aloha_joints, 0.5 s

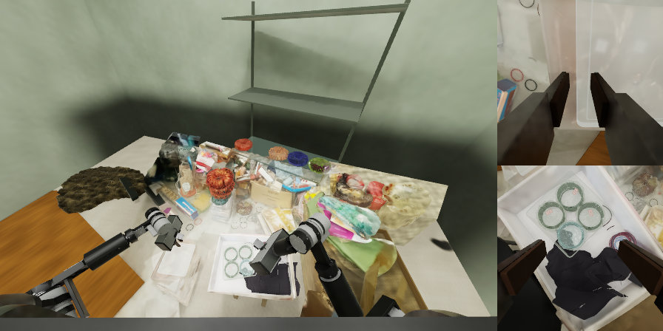R joints 116 -102 -120 -101 11 105 -14, 417 -34 482, 26 33 -91, 78 -62 0, 70. L joints -106 -73 136 -87 -25 80 56, 568 372 278, 6 -10 -99, -99 13 -8, 20. Torso joints 305. Base. Camera 130 0 1172, 77 0 -63, 0 -100 0
[-1.853, -1.272, 2.370, -1.520, -0.441, 1.400, 0.976, 0.27, 2.023, -1.787, -2.096, -1.766, 0.193, 1.838, -0.237, 0.95, 0.305, 0.000, 0.000, 0.000]

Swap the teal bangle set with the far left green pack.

[-1.882, -1.247, 2.363, -1.646, -0.480, 1.523, 0.940, 0.26, 2.042, -1.772, -2.117, -1.765, 0.222, 1.839, -0.203, 0.93, 0.305, 0.000, 0.000, 0.000]
